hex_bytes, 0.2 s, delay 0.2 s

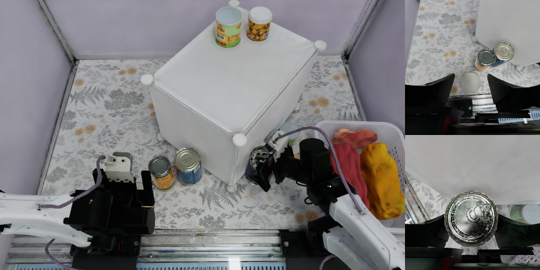R 155 829 385, -71 45 55, 62 3 78, 86. L -202 769 309, 7 47 88, 100 -3 -7, 86. Camera 945, -2 86 51, 100 2 0

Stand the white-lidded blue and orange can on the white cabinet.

9D785D6127007B881B7B77267F7874800800800000
